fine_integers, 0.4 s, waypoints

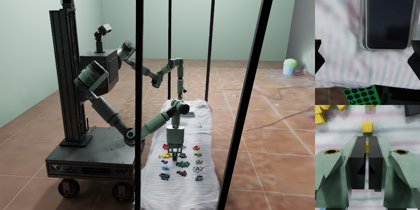R 465 -352 16, 0 0 -100, 100 0 0, 3. L 467 378 98, 1 0 -100, 9 -100 0, 75. Camera 515 -1774 859, -10 93 -34, 99 11 0
46499,-35157,1586,22199,22218,70,251,46736,37823,9845,31351,1407,103,7520

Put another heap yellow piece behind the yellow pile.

46429,-35137,1374,22198,22219,45,1530,46751,37821,9860,31352,1407,109,7540
